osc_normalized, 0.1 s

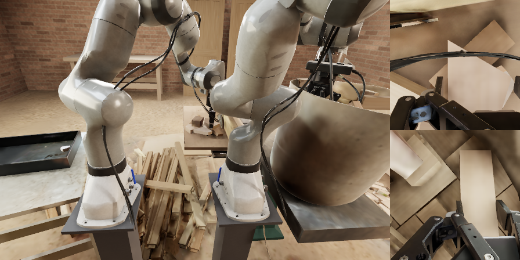R 100 -495 327, -22 18 -96, 64 77 0, 45. L 436 -187 121, -1 1 -100, -98 18 1, 87. Camera -534 -7 599, 88 -8 -46, -7 -100 4

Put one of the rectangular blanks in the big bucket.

[0.000, 0.003, -0.018, 0.000, 0.000, 0.000, 0.86, -0.002, -0.002, -0.008, 0.000, 0.000, 0.000, -0.99]
